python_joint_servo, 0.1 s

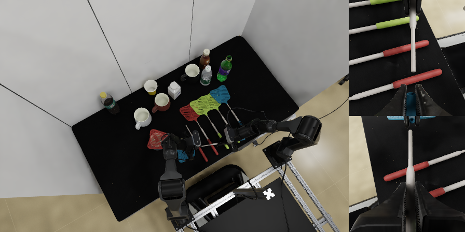R joints 31 90 -23 -73 -39 45, 185 -50 105, 15 79 -60, 94 -31 -17, 8. L joints -25 101 -57 -44 58 109, 226 66 106, -26 -55 -79, -95 30 11, 9. Camera 85 254 1362, 26 -13 -96, -49 -87 -1
right.servo_j([0.542, 1.568, -0.396, -1.268, -0.676, 0.779])
right.gripper.move(0.008)
left.servo_j([-0.434, 1.765, -0.997, -0.761, 1.014, 1.898])
left.gripper.move(0.009)

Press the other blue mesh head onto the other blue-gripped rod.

right.servo_j([0.541, 1.563, -0.394, -1.272, -0.678, 0.787])
right.gripper.move(0.000)
left.servo_j([-0.443, 1.766, -0.996, -0.764, 1.015, 1.890])
left.gripper.move(0.000)
